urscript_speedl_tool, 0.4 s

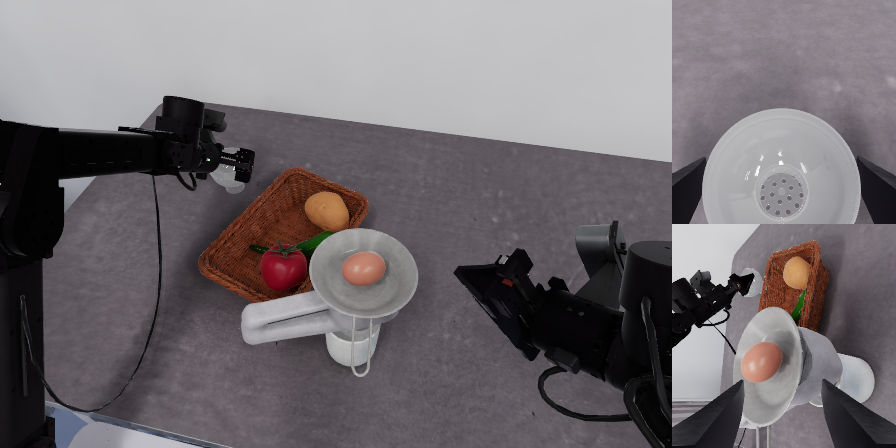R 146 381 246, -52 47 71, 58 81 -11, 46. L -216 555 656, 23 67 71, 95 0 -31, 84. Camera 631, 0 75 66, 100 0 0

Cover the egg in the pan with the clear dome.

speedl(in_tool([0.000, 0.000, 0.000, 0.00, 0.00, 0.00]), a=5) # right
rq_move(121) # right
speedl(in_tool([0.077, 0.004, -0.073, -0.02, 0.02, -0.03]), a=5) # left
rq_move(129) # left
